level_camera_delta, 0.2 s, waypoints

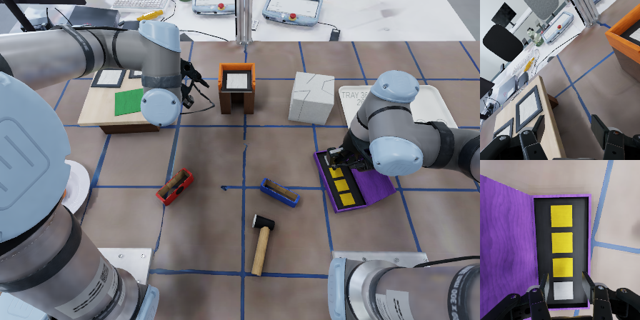R 296 656 353, 0 100 0, -98 0 -19, 46. L -212 556 582, -16 57 81, 75 60 -28, 62. Camera 725, -1 87 49, 100 1 0

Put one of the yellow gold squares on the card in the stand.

R500500500500500500499 L413516527482469468499
